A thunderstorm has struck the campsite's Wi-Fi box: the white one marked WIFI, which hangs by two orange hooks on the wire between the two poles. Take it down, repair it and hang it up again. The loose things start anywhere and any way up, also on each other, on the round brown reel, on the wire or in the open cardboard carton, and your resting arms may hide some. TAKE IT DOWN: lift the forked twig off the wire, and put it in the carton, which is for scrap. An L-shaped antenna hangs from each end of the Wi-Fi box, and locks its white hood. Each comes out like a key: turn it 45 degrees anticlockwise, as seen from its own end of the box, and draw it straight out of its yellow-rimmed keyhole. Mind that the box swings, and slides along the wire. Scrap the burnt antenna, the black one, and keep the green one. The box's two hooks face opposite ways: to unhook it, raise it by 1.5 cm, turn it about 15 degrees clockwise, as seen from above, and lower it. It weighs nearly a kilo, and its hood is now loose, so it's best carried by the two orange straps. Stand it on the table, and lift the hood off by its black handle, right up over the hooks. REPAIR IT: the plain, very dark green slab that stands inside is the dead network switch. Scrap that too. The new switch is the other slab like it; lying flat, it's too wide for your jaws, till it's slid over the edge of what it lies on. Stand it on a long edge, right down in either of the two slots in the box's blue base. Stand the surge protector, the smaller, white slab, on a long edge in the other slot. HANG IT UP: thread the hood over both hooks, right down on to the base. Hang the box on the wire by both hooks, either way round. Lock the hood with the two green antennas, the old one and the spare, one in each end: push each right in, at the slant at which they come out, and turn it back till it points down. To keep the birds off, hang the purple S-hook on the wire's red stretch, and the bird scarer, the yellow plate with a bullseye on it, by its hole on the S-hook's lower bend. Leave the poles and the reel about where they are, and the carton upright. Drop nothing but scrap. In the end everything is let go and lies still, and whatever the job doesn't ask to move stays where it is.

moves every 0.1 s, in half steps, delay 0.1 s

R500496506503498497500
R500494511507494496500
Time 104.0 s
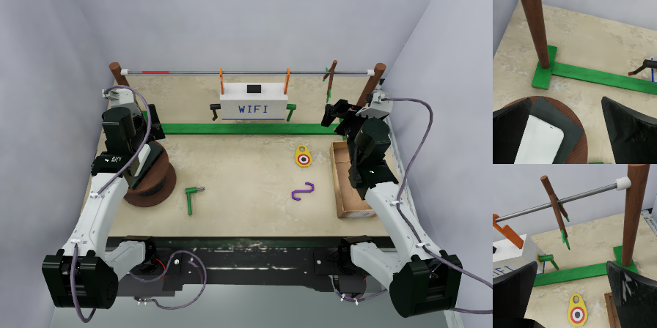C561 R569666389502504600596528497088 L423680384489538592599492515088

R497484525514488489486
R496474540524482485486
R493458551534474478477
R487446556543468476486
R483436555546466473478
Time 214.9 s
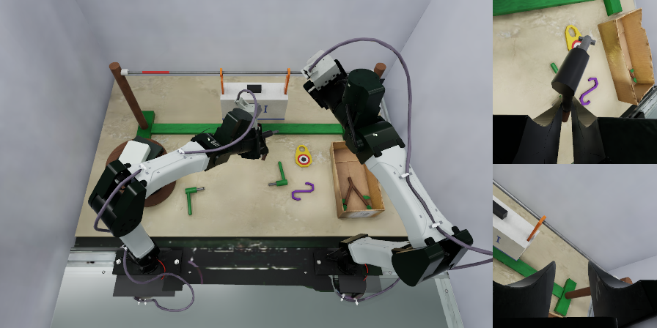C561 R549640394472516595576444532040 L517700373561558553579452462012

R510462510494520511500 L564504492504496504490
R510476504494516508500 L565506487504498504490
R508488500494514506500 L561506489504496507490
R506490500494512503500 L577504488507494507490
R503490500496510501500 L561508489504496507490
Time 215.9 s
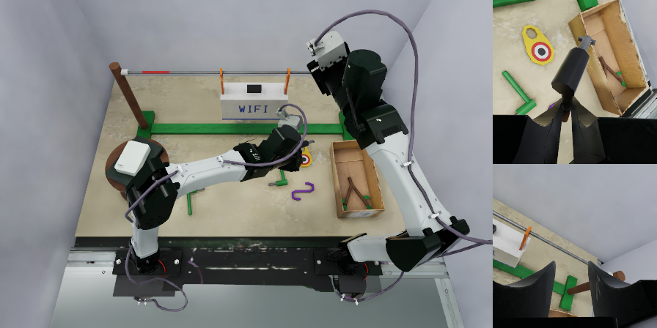C561 R550632396481517597583450525040 L546700362562557554579459454012

L556520480504496513490
L568520479504496513490
L551520487503494511490
L552526476503496511490
L550528477503496511490
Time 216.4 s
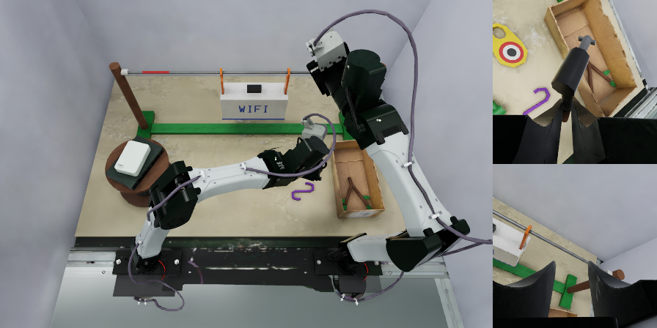C561 R550632396482517597583450524040 L558701356561558554579463451012

L566524476505494509490
L550524483504494507490
L549532476504494504490
L549534473504494502490
L564532472507492496490
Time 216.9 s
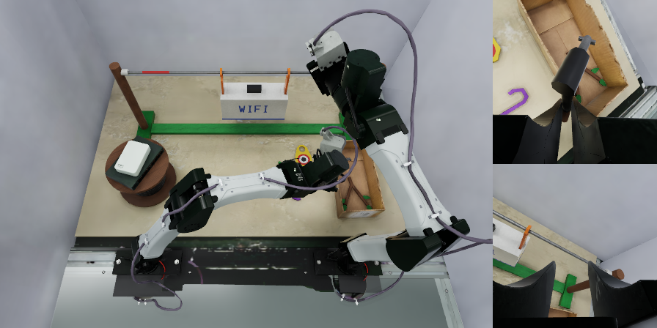C561 R550632396482517597583450524040 L569704351561556556579465449012

L551526481507492496490
L559526477506492492490
L561524480507492487490
L570516483509492483490
L564528489509492486490
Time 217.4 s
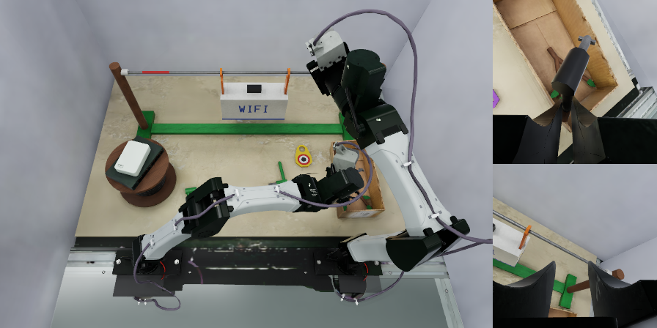C561 R550632396482517597583450524040 L581709344563551558577463448012

L555532494506492489490
L545530504506492492490
L531520512504492493490
L522516518503492494490
L517516517503494497490
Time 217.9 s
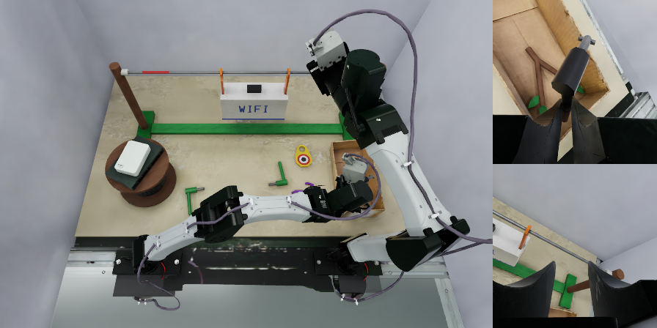C561 R550632396482517597583450524040 L588715342565548559576461448012

L515516519503494497490
L512522519501494499490
L511526520503494500490
L511526520
L511524520
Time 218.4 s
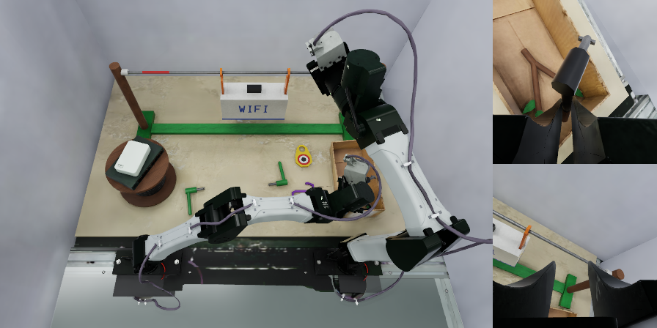C561 R550632396482517597583450524040 L590717342566546560576460448012

L508520520
L505514517
L504508516
L504506516
L504506516
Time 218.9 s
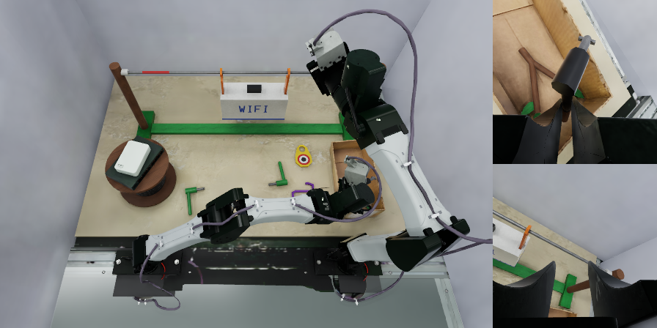C561 R550632396482517597583450524040 L591718343566546560575460448012

L504508516
L501510516
L500514514
L500516514
L500516514
L500516514
L500516514
L500516514
L500516514
L500516514
L500514514
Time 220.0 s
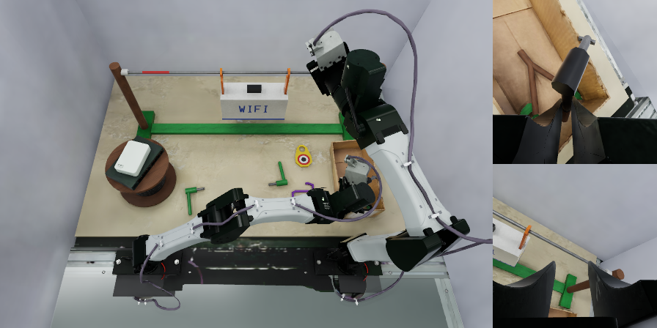C561 R550632396482517597583450524040 L592718343566546560576460448012

L500508511
L498500510
L498494510
L498496510
L498496510
L498496510
L498496510
L498496510
L500496508
L500498508
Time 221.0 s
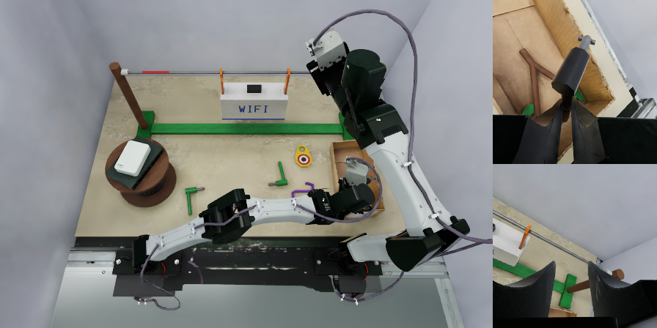C561 R550632396482517597583450524040 L592719343565546561576460449012

L498500507
L496508504
L496510504
L497510503
L497510503500500503531
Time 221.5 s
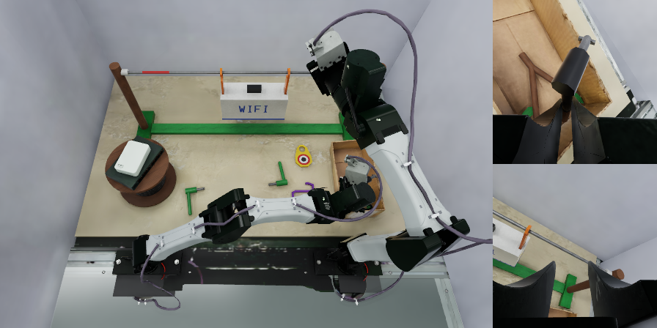C561 R550632396482517597583450524040 L592718344565545561576460449012

L497510503499500501531
L497510503499500501527
L497510503
L496512501
L496512501
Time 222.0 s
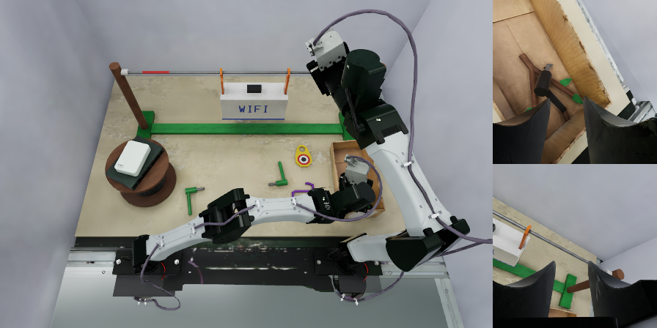C561 R550632396482517597583450524040 L592718344565544562576460449042

L496512501
L494512500
L494512500
L492506497
L489500494
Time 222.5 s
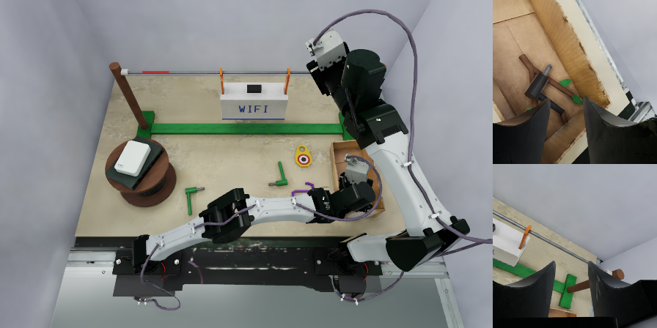C561 R550632396482517597583450524040 L592718344565544562576459449042

L479484487
L468468481
L445450489503496506500
L425430497507492504500
L438432501507492502500
L436432514511490500500
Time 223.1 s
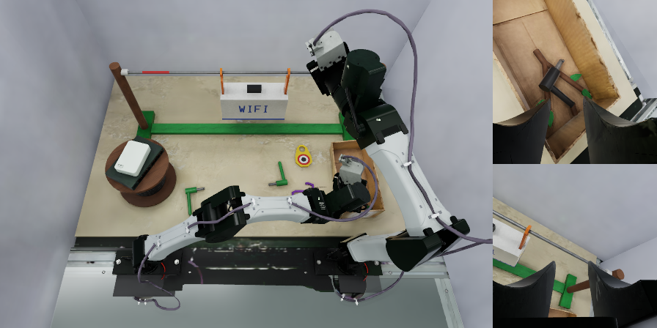C561 R550632396482517597583450524040 L584716344561547564579464451041

L434436527516488499500
L414450538517486503500
L431456532514490503500
L433444539516488502500
L430440539517488500500
